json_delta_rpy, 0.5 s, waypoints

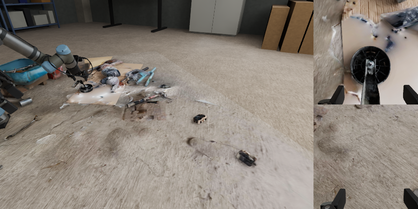R 378 -366 424, 48 0 -88, 3 -100 2, 88. L 531 535 117, 23 44 -87, 89 -46 0, 87. Camera 561 -932 688, 33 80 -50, 93 -38 0

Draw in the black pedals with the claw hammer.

{"left": {"position": {"x": -5.2, "y": -9.7, "z": 25.0}, "rotation": {"roll": 0.1, "pitch": -0.2, "yaw": 0.0}}}
